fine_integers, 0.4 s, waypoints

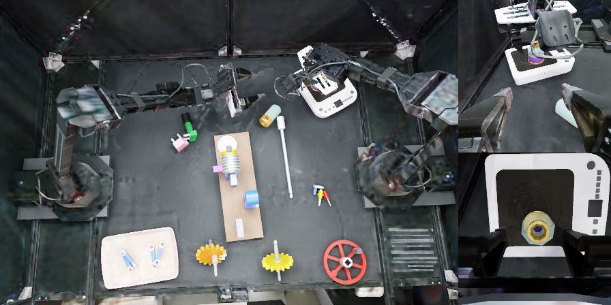R 304 -272 66, 13 -23 -96, -89 -46 0, 55. L 265 -75 120, 22 -96 -16, -98 -21 -3, 53. Camera -158 24 1053, 23 -1 -97, -4 -100 0
30350,-27229,6597,25484,-15543,3484,5453,26487,-7534,12039,14830,-12306,13010,5344

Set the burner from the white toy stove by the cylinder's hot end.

30353,-27341,6192,25438,-15456,3462,5500,26442,-7508,12020,14797,-12333,13010,5460
